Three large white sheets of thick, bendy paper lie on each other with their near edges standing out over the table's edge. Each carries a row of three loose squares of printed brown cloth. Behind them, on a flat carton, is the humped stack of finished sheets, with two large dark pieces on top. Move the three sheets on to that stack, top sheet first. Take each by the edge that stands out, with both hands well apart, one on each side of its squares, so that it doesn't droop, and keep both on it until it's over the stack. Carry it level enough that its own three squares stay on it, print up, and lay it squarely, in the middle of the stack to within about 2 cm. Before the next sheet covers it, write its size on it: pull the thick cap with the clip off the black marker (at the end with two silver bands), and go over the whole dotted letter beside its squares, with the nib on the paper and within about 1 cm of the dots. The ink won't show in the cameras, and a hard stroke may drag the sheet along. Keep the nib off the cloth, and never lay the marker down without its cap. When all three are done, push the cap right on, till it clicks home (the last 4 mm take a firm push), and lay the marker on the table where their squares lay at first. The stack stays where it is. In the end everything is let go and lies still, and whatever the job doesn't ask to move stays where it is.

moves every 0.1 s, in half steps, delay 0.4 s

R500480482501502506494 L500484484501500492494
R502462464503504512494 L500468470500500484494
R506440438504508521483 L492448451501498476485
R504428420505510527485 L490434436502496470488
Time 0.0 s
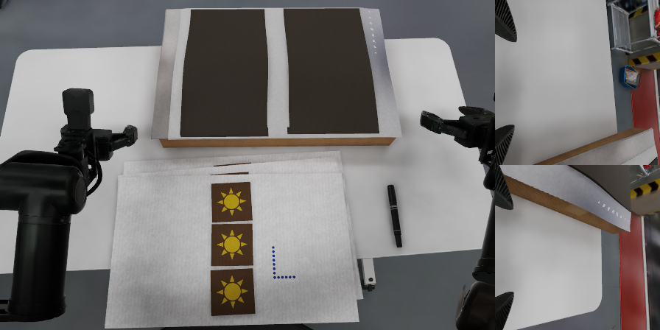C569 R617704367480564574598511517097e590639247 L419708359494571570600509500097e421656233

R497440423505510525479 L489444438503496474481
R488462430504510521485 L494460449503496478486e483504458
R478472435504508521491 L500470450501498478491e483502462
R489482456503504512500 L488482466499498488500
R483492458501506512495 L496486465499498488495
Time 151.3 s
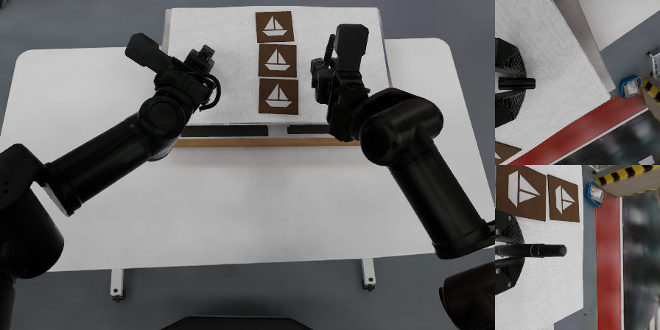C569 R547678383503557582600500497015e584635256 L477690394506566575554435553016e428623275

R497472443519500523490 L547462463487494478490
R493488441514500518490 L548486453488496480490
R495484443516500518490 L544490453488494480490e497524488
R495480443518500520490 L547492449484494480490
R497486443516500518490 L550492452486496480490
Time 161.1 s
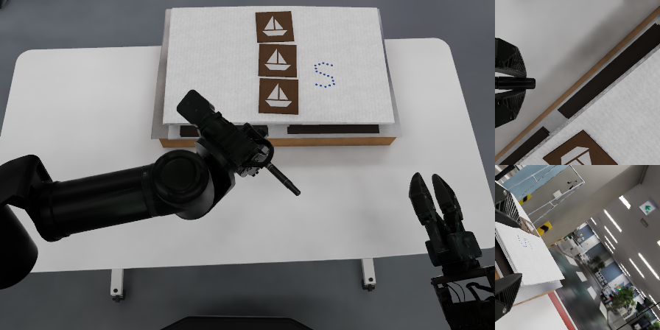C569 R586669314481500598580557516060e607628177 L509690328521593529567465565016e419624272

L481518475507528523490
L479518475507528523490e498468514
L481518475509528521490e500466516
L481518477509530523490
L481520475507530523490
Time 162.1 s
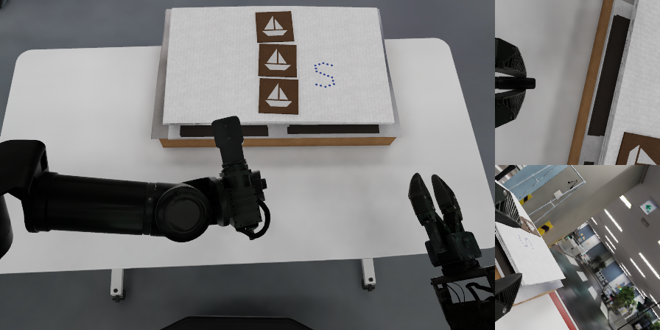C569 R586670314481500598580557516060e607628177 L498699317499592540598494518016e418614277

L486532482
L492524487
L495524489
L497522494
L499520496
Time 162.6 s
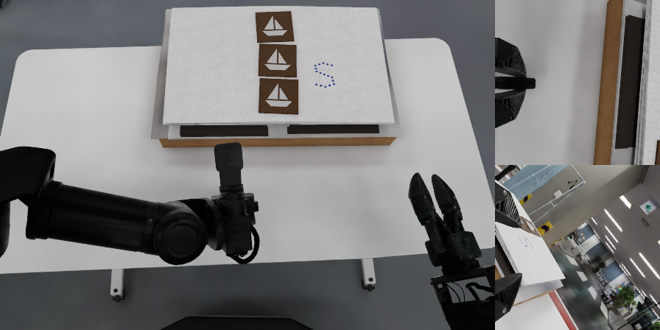C569 R586670314481500598580557516060e607628177 L494708311496590543600500509016e418615277

L499518496
L499518496e509496505
L499518496e511496505
L498512498
L498506500
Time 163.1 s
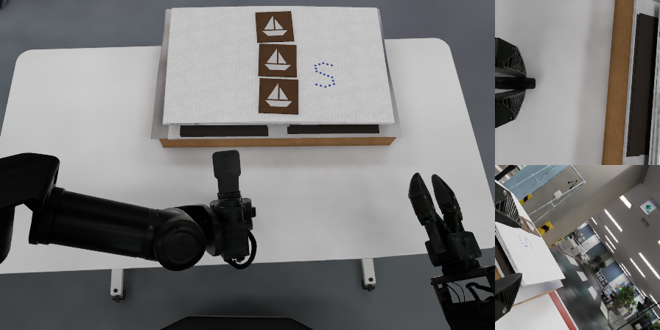C569 R586670314481500598580557516060e607628177 L493712310496590543600500509016e418617276

hold
hold
hold
hold
hold
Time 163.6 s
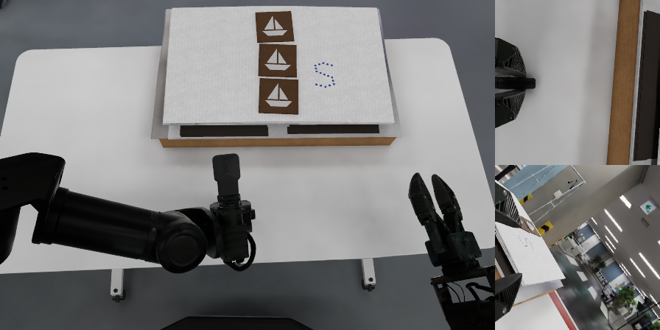C569 R586670314481500598580557516060e607628177 L493715310496590543600500509016e419617276

hold
hold
L500502498500500500514
L500502498500500500514
L500502498500500500512
L502500500500500500505
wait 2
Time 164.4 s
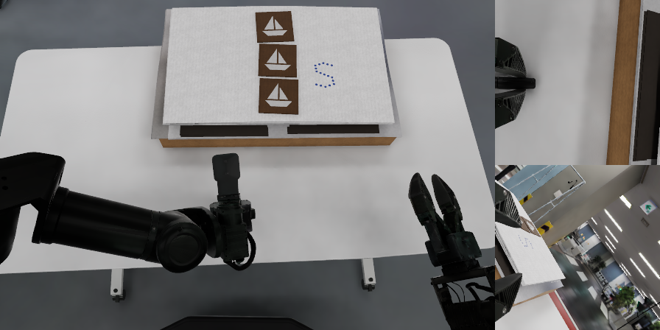C569 R586670314481500598580557516060e607628177 L493715310496590542600500509020e419617276

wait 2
L501478490
L502456480
L489428476
L475410475504500499500
L449414488512500497513
L430426497518502498513
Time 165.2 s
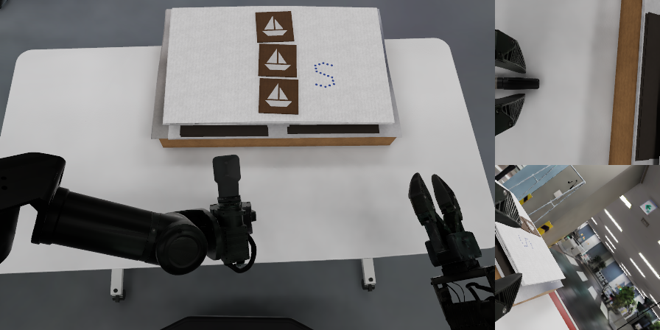C569 R586670314481500598580557516060e607628177 L493713308496591542600501509029e418616276

L411440501518500502519
L409444503516500500513e418450462
L409444505516500500517e414450449
L407442505516500500512
L446468499508500499508
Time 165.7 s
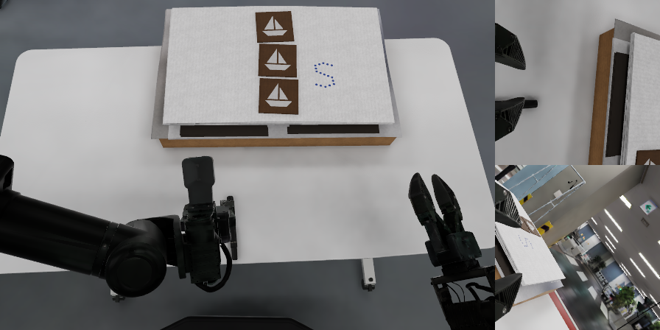C569 R586670314481500598580557516060e607628177 L481694305496586550600499509040e404607273

L480490500
hold
hold
hold
hold
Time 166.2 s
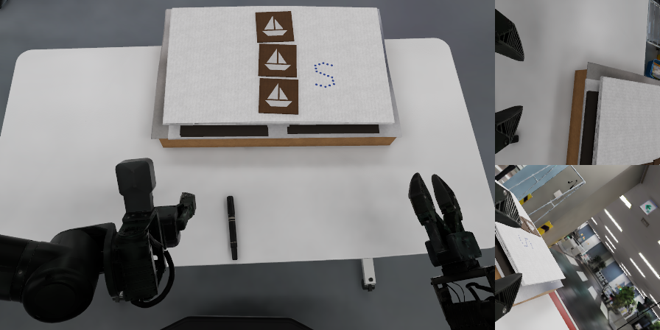C569 R586670314481500598580557516060e607628177 L463683306497580560600497509059e386598262

hold
hold
hold
hold
hold
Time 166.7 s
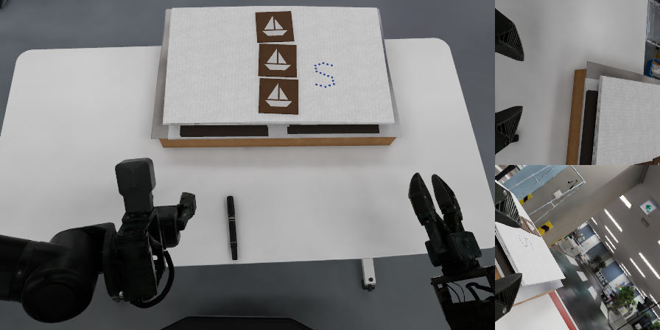C569 R586670314481500598580557516060e607628177 L463683306497580560600497509059e386598262

hold
hold
hold
hold
hold
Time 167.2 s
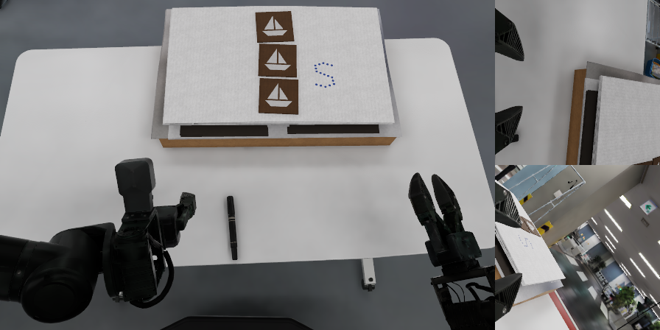C569 R586670314481500598580557516060e607628177 L463682306497580560600497509059e386598262

done
